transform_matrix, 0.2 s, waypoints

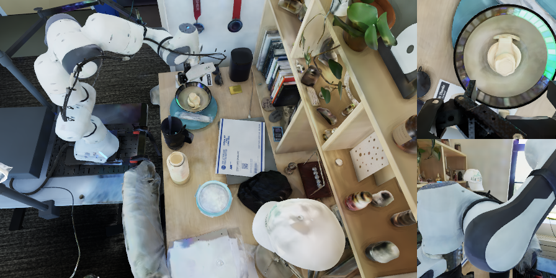R 477 246 181, 2 0 -100, -92 -38 -2, 85. Camera 474 -630 1266, 4 45 -89, 100 -9 0
matrix: 0.382 -0.924 0.024 0.477 -0.924 -0.382 0.002 0.246 0.007 -0.023 -1.000 0.181; gripper: 0.085

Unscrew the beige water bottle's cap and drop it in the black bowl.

matrix: 0.398 -0.917 -0.002 0.470 -0.917 -0.398 0.002 0.245 -0.003 0.001 -1.000 0.185; gripper: 0.084
